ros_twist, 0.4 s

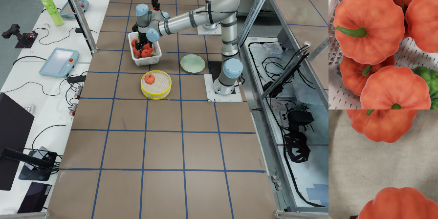R 522 -416 98, 1 11 -99, 38 -92 -10, 71. L 579 123 125, 0 -2 -100, -78 -62 2, 89. Camera 460 1128 1017, -2 -49 -87, -100 -1 3

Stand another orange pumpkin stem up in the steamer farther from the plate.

right_twist: {linear: {x: -0.002, y: 0.000, z: -0.054}, angular: {x: 0.00, y: 0.00, z: 0.00}}
right_gripper: {position: 0.045}
left_twist: {linear: {x: -0.001, y: 0.001, z: -0.055}, angular: {x: 0.00, y: 0.00, z: 0.00}}
left_gripper: {position: 0.089}
